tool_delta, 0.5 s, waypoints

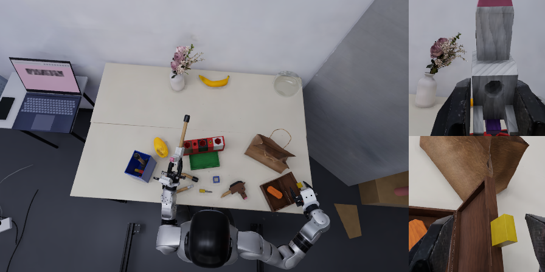R 419 981 136, -18 49 85, 91 -24 34, 58. L -106 905 238, 22 -42 88, 93 -20 -32, 26. Camera 1124, 1 93 35, 100 -1 0

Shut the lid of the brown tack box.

R503456497495499490501 L500500500500500500474
